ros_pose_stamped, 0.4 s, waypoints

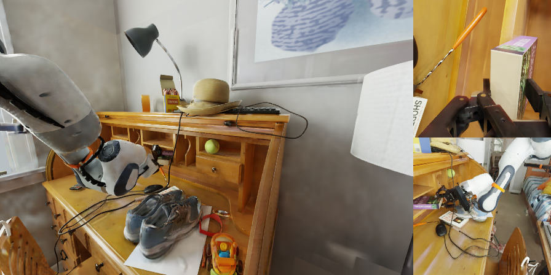R 734 21 171, 81 41 -42, 38 18 91, 46. Camera 311 -596 437, 78 59 -19, 61 -80 1
pose: {position: {x: 0.7345, y: 0.0212, z: 0.1706}, orientation: {x: 0.442, y: 0.717, z: 0.461, w: 0.279}}
gripper: {position: 0.0463}

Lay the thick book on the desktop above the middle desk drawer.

pose: {position: {x: 0.7336, y: 0.0213, z: 0.1709}, orientation: {x: 0.444, y: 0.718, z: 0.457, w: 0.280}}
gripper: {position: 0.0044}
